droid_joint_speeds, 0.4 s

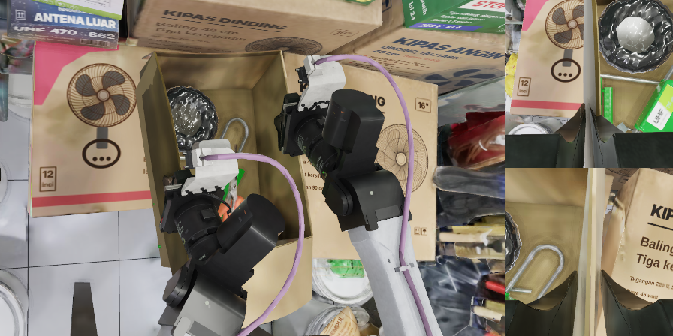R joints 15 102 91 -36 3 -3, 453 -81 178, 67 12 -74, 26 -96 7, 22. L joints -29 75 63 -36 -36 -24, 330 109 190, 76 25 -60, 22 -97 -13, 4. Camera 275 230 851, 12 -35 -93, 6 -93 36

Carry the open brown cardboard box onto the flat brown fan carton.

[-0.56, -0.06, -0.09, 0.02, -0.29, -0.26, 1.00, -0.42, 0.55, 0.49, -0.09, -0.16, -0.22, 1.00]
